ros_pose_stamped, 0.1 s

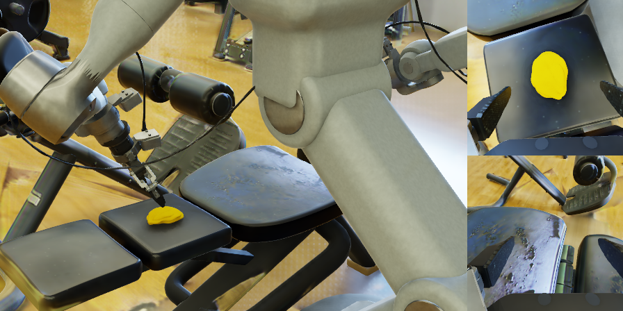R 312 -333 172, 80 21 -56, 28 -96 4, 100. L 299 168 72, -5 -43 -90, -99 15 -2, 100. Camera -795 776 720, 73 -55 -41, -60 -80 0
right_pose: {position: {x: 0.3124, y: -0.3327, z: 0.1720}, orientation: {x: -0.872, y: -0.135, z: -0.467, w: 0.051}}
right_gripper: {position: 0.1004}
left_pose: {position: {x: 0.2989, y: 0.1680, z: 0.0720}, orientation: {x: 0.635, y: -0.739, z: 0.152, w: 0.165}}
left_gripper: {position: 0.1004}

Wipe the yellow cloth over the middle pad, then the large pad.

left_pose: {position: {x: 0.3006, y: 0.1658, z: 0.0671}, orientation: {x: 0.614, y: -0.759, z: 0.137, w: 0.169}}
